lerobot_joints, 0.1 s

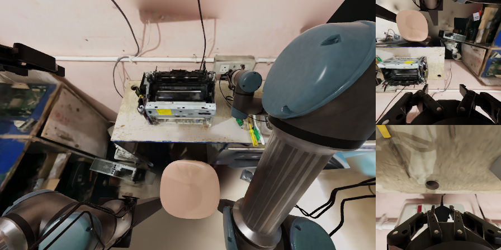R joints 84 -54 115 -201 -86 -4, 719 -224 80, 77 -1 -64, 0 100 -2, 46. L joints 72 -125 113 -103 -81 -16, 378 365 413, 46 1 -89, 0 100 1, 88. Camera 122 1 651, 43 2 -90, 2 -100 -1
{"right_j1.pos": 84.4, "right_j2.pos": -54.5, "right_j3.pos": 115.0, "right_j4.pos": -200.8, "right_j5.pos": -86.5, "right_j6.pos": -3.8, "right_grip.pos": 52, "left_j1.pos": 72.1, "left_j2.pos": -125.4, "left_j3.pos": 112.6, "left_j4.pos": -103.4, "left_j5.pos": -81.3, "left_j6.pos": -15.8, "left_grip.pos": 100}

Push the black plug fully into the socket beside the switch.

{"right_j1.pos": 83.4, "right_j2.pos": -54.5, "right_j3.pos": 115.4, "right_j4.pos": -200.6, "right_j5.pos": -85.6, "right_j6.pos": -4.6, "right_grip.pos": 7, "left_j1.pos": 72.1, "left_j2.pos": -125.4, "left_j3.pos": 112.6, "left_j4.pos": -103.4, "left_j5.pos": -81.3, "left_j6.pos": -15.8, "left_grip.pos": 100}
